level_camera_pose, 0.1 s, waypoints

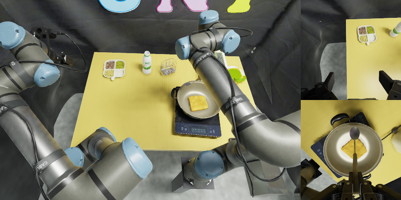R 292 721 590, 18 98 -13, 59 0 80, 13. L -385 617 559, 1 88 48, 100 0 -2, 88. Camera 1035, 2 85 52, 100 -3 0
R573680398518598487559500580013 L404654390501588548600500498088

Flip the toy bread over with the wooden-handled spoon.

R557678408507597478594500534000
